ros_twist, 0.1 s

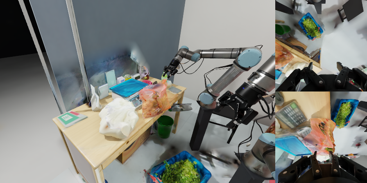R 471 -304 261, 56 44 -70, -61 79 1, 49. L 377 373 345, 46 -1 -89, -1 100 -1, 88. Camera 728 790 706, 0 -88 -48, -100 0 0

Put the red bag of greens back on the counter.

right_twist: {linear: {x: -0.007, y: -0.007, z: 0.061}, angular: {x: 0.00, y: 0.00, z: 0.00}}
right_gripper: {position: 0.048}
left_twist: {linear: {x: 0.000, y: 0.000, z: 0.000}, angular: {x: 0.00, y: 0.00, z: 0.00}}
left_gripper: {position: 0.088}
